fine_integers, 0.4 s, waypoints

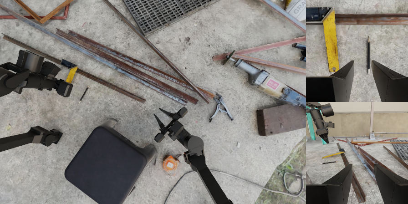R 355 2 198, 31 95 0, 95 -31 1, 30. L 289 483 152, 26 0 -97, 2 -100 0, 25. Camera 299 7 768, 16 7 -99, 43 -90 1
35542,233,19849,-14355,-10437,-14458,3048,28875,48251,15223,31127,245,4088,2523

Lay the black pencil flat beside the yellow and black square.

done
